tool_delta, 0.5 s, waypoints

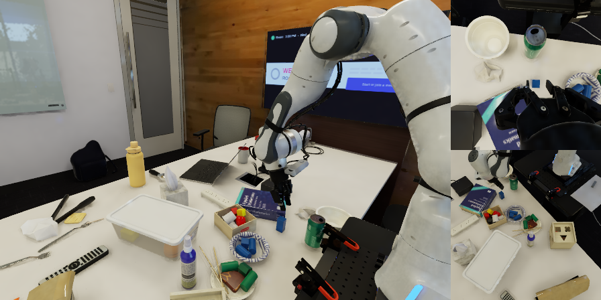R 266 518 784, 27 94 -22, -64 0 -77, 50. Camera 642, 1 34 94, 100 -3 0

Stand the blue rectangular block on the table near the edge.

R490505516499500502501
